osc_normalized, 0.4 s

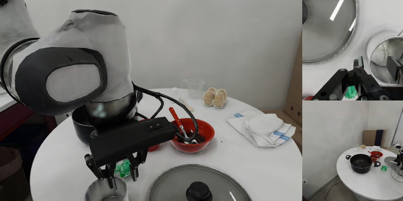R 370 -127 90, 1 0 -100, -84 55 -1, 40. Camera 133 -361 429, 77 48 -42, 50 -86 -6

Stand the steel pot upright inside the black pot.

[-0.001, -0.003, -0.079, 0.000, 0.000, 0.000, 0.05]
